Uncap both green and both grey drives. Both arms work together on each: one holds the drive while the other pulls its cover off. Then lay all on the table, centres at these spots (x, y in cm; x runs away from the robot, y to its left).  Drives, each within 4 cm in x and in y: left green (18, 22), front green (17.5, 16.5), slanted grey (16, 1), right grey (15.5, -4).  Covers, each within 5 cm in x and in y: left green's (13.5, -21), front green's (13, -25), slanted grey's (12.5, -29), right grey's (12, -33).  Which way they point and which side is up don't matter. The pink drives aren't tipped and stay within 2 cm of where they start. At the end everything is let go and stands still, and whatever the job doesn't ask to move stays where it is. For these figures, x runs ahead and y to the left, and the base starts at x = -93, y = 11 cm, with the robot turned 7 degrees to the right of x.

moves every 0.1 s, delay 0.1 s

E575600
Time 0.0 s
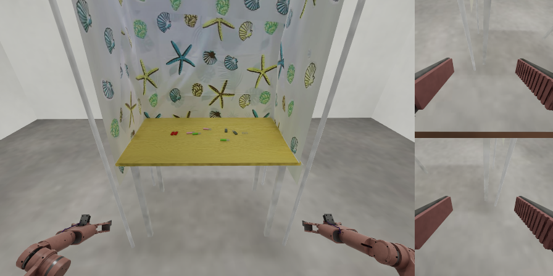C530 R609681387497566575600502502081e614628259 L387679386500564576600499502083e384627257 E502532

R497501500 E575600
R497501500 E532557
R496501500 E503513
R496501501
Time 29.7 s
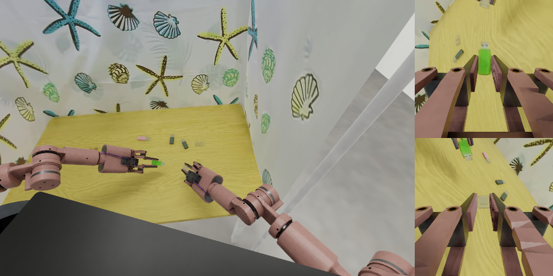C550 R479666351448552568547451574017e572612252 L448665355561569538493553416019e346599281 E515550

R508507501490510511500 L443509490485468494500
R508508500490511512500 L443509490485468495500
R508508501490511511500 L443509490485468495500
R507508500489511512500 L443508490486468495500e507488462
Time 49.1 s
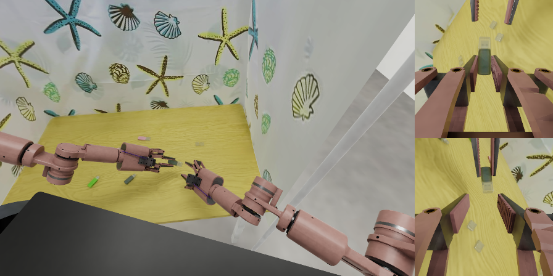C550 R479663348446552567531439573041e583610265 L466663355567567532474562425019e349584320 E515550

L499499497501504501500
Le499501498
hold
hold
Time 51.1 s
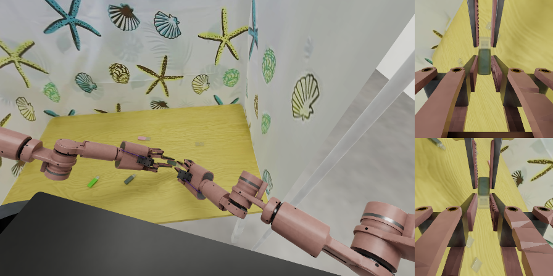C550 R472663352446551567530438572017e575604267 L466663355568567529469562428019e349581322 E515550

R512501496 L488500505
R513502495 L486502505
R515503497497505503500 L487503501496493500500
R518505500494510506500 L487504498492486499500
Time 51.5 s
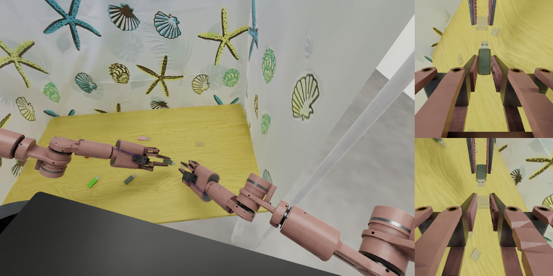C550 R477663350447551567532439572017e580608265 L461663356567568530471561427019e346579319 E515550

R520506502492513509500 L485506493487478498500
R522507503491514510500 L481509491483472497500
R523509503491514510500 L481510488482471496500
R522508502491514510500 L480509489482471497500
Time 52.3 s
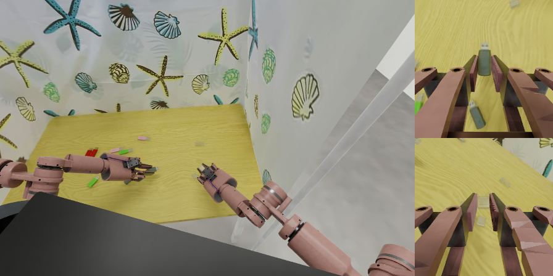C550 R496669353461557572573471562017e580615253 L444671350544581540545519413019e345593302 E515550

R521508502491514510500 L489507493486476497500
R519508502491515510500 L492506495488479498500
R517509502491514510500e496499498 L492514496493488499500
R514509502491513510500e498499501 L494520497
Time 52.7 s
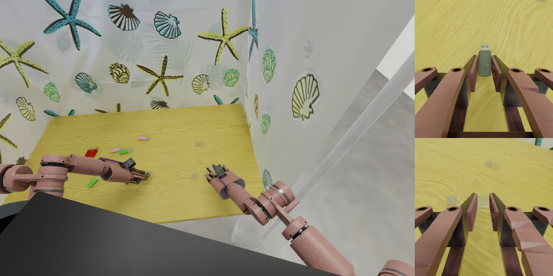C550 R504673354468562572588491546017e578616249 L439675347534587536572501430019e348600297 E515550

R513515502495507504500 L494518497
R510520501 L497511499
R506517500 L500505500500500500514
R502511500 L500501500500500500513
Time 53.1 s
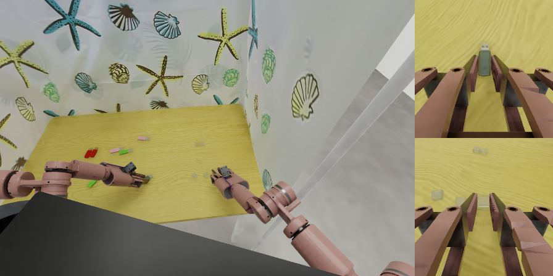C550 R509679355471565570592499539017e579616249 L438681346534587536573500431020e348601294 E515550

R500505500500500500514 L500500500500500499509e498496504
R500502500500500500514 Le498496504
R500500500500501500511e504500504
Re504500504
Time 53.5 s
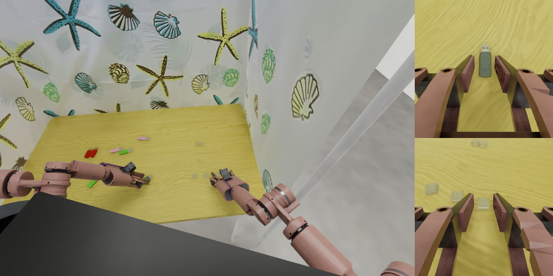C550 R509681354471565570592500538029e579616249 L438681346535586536573499432030e348600294 E515550

hold
hold
hold
hold
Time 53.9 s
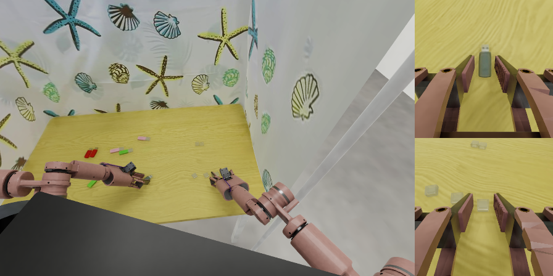C550 R509681355472565571592499538030e579616250 L438681346535586536573499432030e348600294 E515550

hold
hold
hold
hold
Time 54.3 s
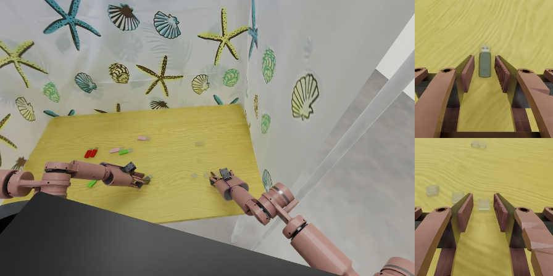C550 R509681354471565571593499538030e580616250 L438681346535586536573499432030e347599295 E515550

R500492500 L500490501
R499483500 L499481501
R493479498504494497512 L486481520498507504514
R488480495507489494512 L473485538496514508514
R485485493508487491508 L465487555497518509509
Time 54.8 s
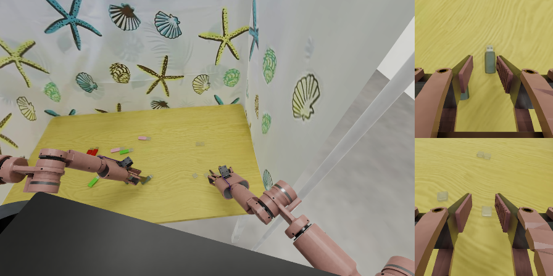C550 R507675354470563571590494543037e581616250 L434676349534589530568499426039e345589305 E515550

R483487492509485490500 L462492559496519510500
R482488492510484490500 L460493560497518511500
R482488493510485490500 L463492559497517510500
R482488492510485490500 L476500549497513506500
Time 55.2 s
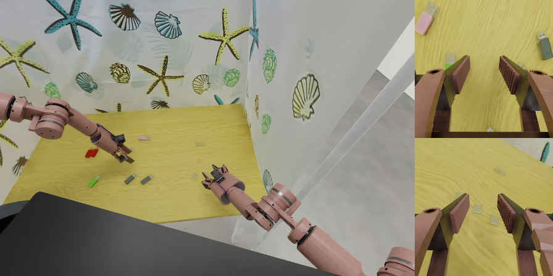C550 R500670350463558572576475560041e586617252 L417675371526595514543501410043e348560330 E515550

R482488492510484490500 L488507539497510504500
R482488492510485490500 L499511519498504502500
R482488493510485490500 L507511507e505518500
R481488492509484489500 L504507501e500512497
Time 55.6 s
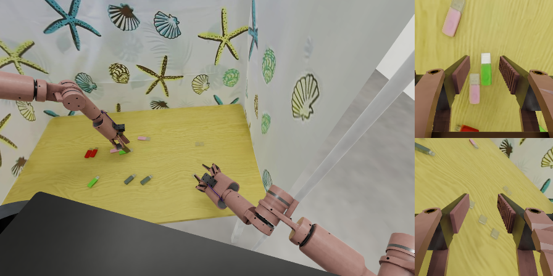C550 R492664346454553571555455570041e589616257 L412678383522597507532500405043e355562336 E515550

R482488493510485489500 L501502499
R486490495508488492500
R490493495505491494500
R495496498503496497500
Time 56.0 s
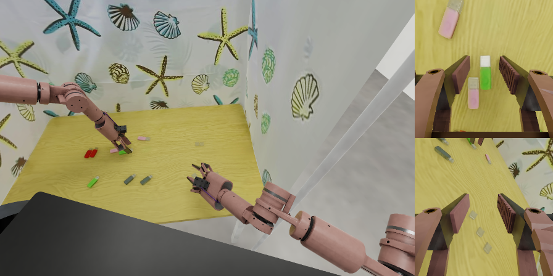C550 R485660343447551567534440572041e591613264 L412679383522597507532500405043e356565336 E515550

R498498500
hold
hold
hold
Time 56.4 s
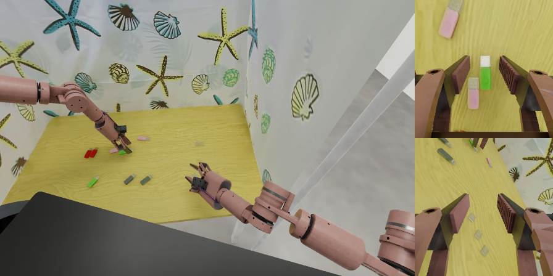C550 R484659343446551567531438572041e591612265 L413679383522597507532500405043e356565336 E515550

hold
L497504499501499499500
L495508497501497499500
L495508496
L498507498
L500504500500500500470
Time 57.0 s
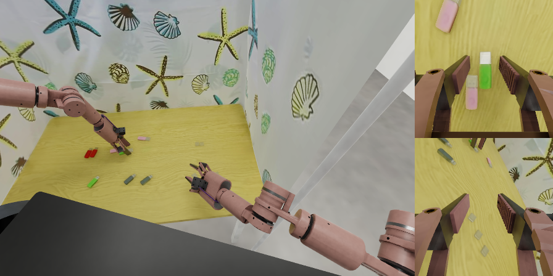C550 R484659343446551567531438572041e591612265 L411682383523597509534500406043e355565335 E515550

L500501500500500499470
L500500500500500500480
L500500500500500500495
L500500500500500500495
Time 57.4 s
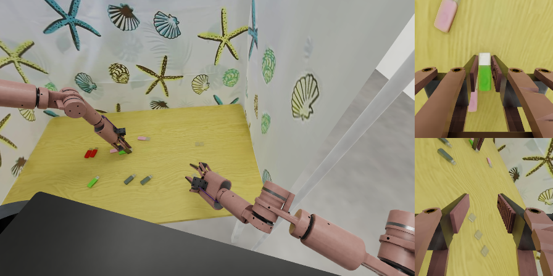C550 R484659343446551567531438572041e591612265 L411682383523597509534500406019e355565335 E515550

L499500500500500500495
L501500500500500500505
hold
L500491500
L500482500
L516482500
L532484500
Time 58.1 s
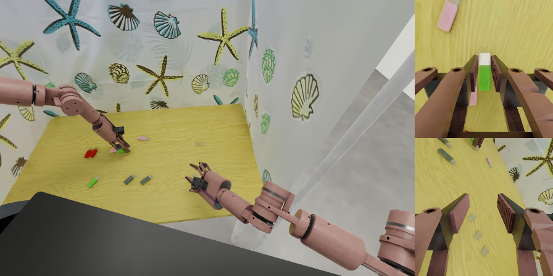C550 R484659343446551567531438572041e591612265 L412679382523597509535500406019e355564335 E515550

L542492499499501499500
L544500500
L533509500
L520516499e514527500
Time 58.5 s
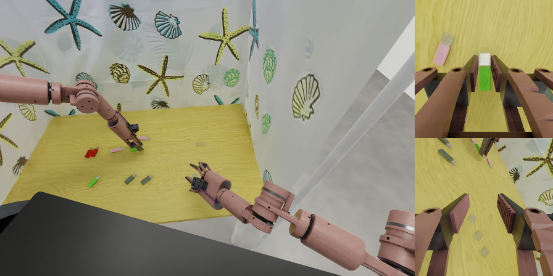C550 R484659343446551567531438572041e591612265 L428677382524597507534499406019e361569339 E515550

L509514499e508522497
L504510499
L500505500500500501524
L500502500500500501524
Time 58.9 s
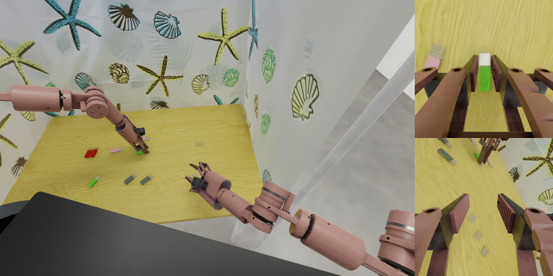C550 R484659343446551567531438572041e591612265 L431682382523597507534499406022e364576338 E515550

L501499501500500500517
hold
hold
hold
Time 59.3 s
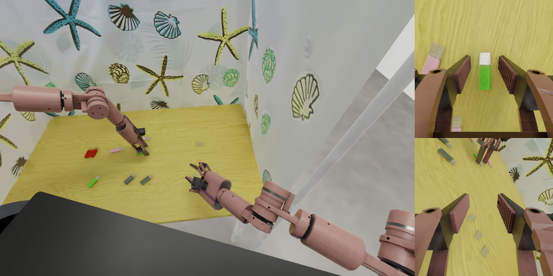C550 R484659343446551567531438572041e591612265 L431682382523597507534499406041e364576338 E515550

L497500499502500496500
L495499498503500492500
L488500496503500491500
L487500496504500489500
L487501495504500488500
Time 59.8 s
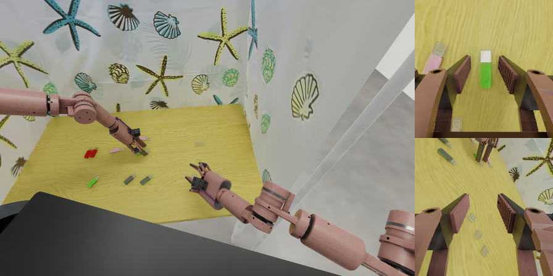C550 R484659343446551567531438572041e591612265 L429681382535593513534500406041e357574333 E515550

L487501495503500489500
L490502496502500494500
L494503498501499498500
L498502499500500499472
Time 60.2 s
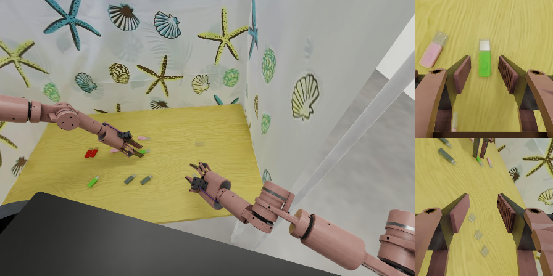C550 R484659343446551567531438572041e591612265 L426682380547587517533500406041e350571328 E515550

L499501500500500499472
L500500500500500500481
L500500499500500500495
L500500500500500500495
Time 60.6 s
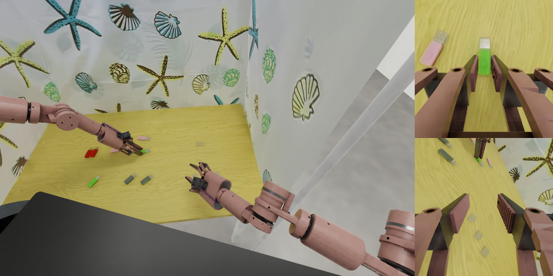C550 R484659343446551567531438572041e591612265 L426682381548586517533500406019e349570328 E515550

L500500500500500500495
L500499500500500500505
hold
L501491500
L501482500
R499501501 L515477490508508500500
R498502503 L530475480515516499500
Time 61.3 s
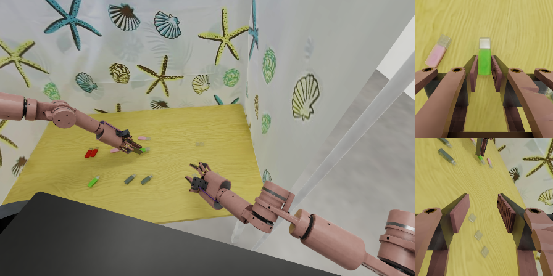C550 R484659343446551567531438572041e591612265 L427677380548586518531503405019e348569327 E515550

R494504506 L541482467519523499500
R491505509 L547486465523525499500
R491505509 L550488463524525498500
R492504508 L551486464523525498500
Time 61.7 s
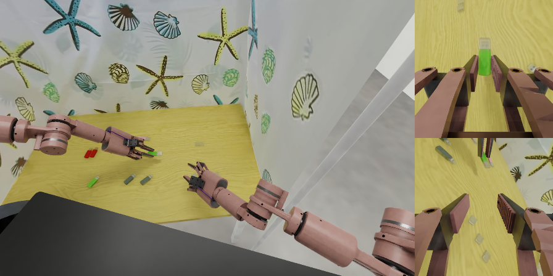C550 R482662346446551567531438572041e588611266 L445669368556578527498533406019e345578318 E515550

R493503506 L544488468519522498500
R494502505 L538489474517518498500
R497502503 L525494482512512499500
R498501502 L516496488506507499500
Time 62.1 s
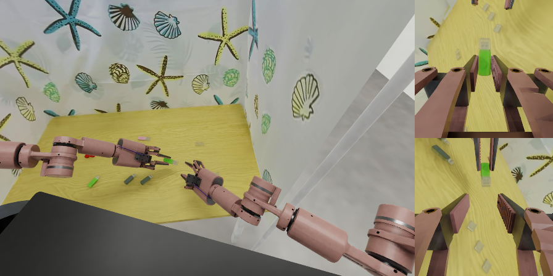C550 R479663348446551567531438572041e584609267 L463664357566569530473559424019e348592309 E515550

L507498495503503500500
L502499499
hold
hold
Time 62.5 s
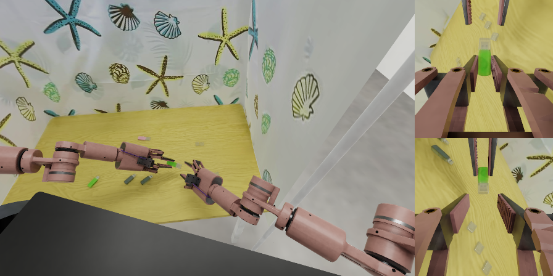C550 R479664348446551567531438572041e583608267 L466664354567568530469561427019e349595308 E515550

hold
R495500502
R491501505500499500500
R487500507
R486501508
R489500505
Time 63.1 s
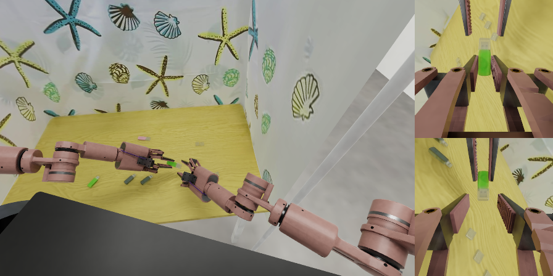C550 R475664351446551566530438573041e579605268 L466664354567568530469561427019e349595308 E515550

R494499503
R497499502500500500471
R498500501500500500471
R500500500500500500480
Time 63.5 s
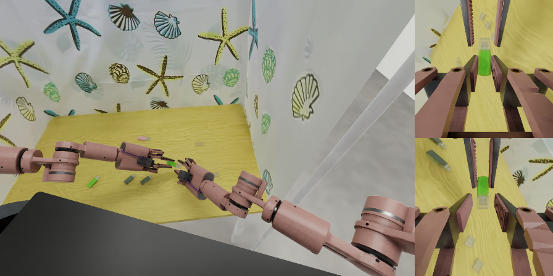C550 R472664352446551566530438573025e575602269 L466664354567568530469561427019e349595308 E515550

R500499500500500500495
R499499500500499500495
R500500500500500500495
R500499501500500500505
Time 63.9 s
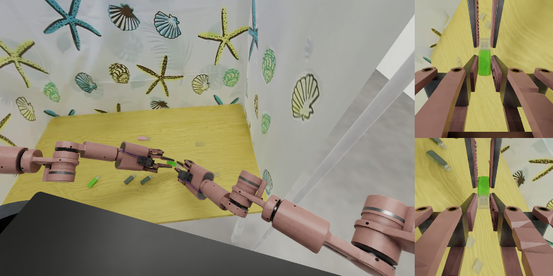C550 R472664352446551566530438573017e575602269 L466663355567568530469562427019e349594308 E515550

R500500500
hold
hold
hold
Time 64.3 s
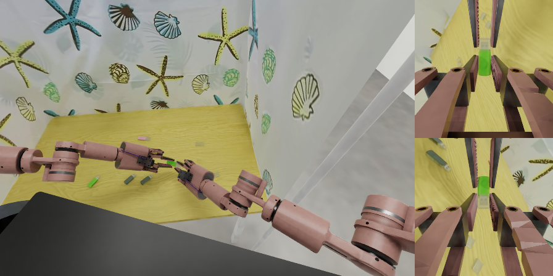C550 R472664352445551566530438573017e575602269 L466664355567568530469562428019e349594308 E515550

R504499498 L495499502
R509499496 L491500504
R511501495 L488500505
R512504495499501500500 L486501505
R507505496494505505500 L480501501497492498500
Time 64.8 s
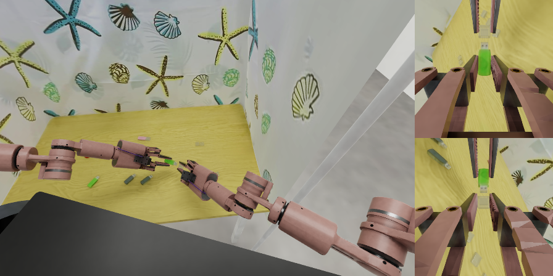C550 R475664351445551566530438572017e579605268 L463663356567568530469562428019e346592306 E515550

R503506498489509509500 L474503498495484496500
R501508499486511510500 L462506494492476495500
R499508498486511510500 L452506492490469493500
R499509498486511510500 L448507490489466492500
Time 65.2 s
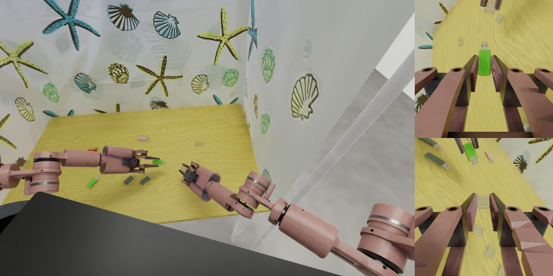C550 R477666350448555565547455576017e578606266 L449664355562567542495556418019e344595286 E515550

R499509499486511510500 L447508490489466492500
R499509499486511510500 L448507491489467493500e520501425
R499508499486511511500 L448506491489466493500e525498435
R499508499486511511500 L448506491490466492500
